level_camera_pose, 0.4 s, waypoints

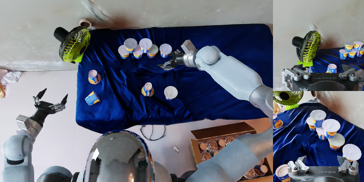R 143 1011 622, -51 75 42, 63 0 78, 82. L -355 950 421, 27 31 91, 96 -2 -28, 104. Camera 1159, 0 91 41, 100 0 0
R536753405449575542563500578082 L411737355527531591596498472104

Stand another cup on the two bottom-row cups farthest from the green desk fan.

R556762371438574526539500592082
